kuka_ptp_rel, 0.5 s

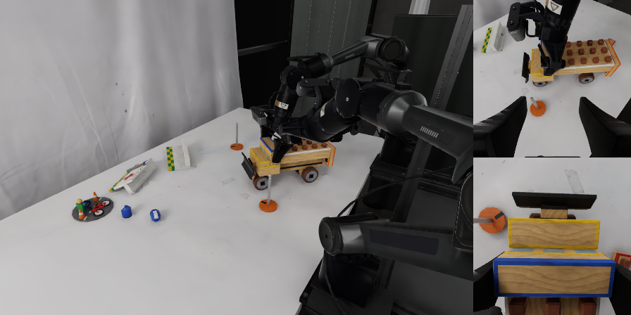R joints 47 114 -86 4 54 -5, 302 25 113, 16 20 -97, 76 -65 -1, 95. L joints -43 39 -32 0 37 0, 161 134 233, 56 -52 -64, -70 -71 -4, 62. Camera -47 715 497, 50 -73 -47, -83 -56 0

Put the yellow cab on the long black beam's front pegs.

R: PTP_REL {A1 -0.26, A2 -2.00, A3 -2.10, A4 -0.09, A5 -1.59, A6 -0.17}
R: GRIP(99.8)
L: GRIP(62.9)
